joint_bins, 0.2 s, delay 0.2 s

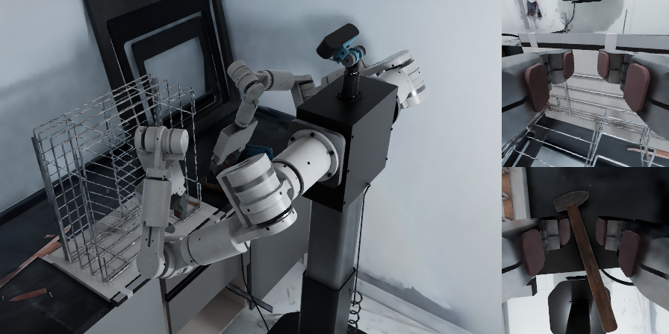R joints -33 101 -159 84 -153 108 79, 532 -67 81, 40 -5 -91, -12 -99 0, 50. L joints 35 72 -63 -114 -67 123 115, 437 284 120, 13 -33 -93, 5 94 -33, 45. Camera -589 1270 1299, 49 -67 -56, -81 -59 0

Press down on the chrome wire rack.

133 128 134 127 134 132 125 130 128 128 128 128 128 128 128 114
